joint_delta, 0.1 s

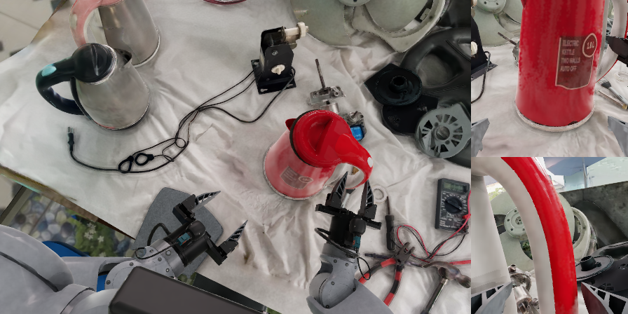R joints -85 -52 19 -74 29 -59 -49, 390 -182 132, 100 6 8, 7 -99 -16, 45. L joints 116 -38 -33 -117 -16 -13 37, 228 55 157, 83 -42 -35, -45 -89 0, 82. Camera 97 -5 942, 30 11 -95, 34 -94 0

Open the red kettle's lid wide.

R477523505463473509479501 L500500500500500500500501
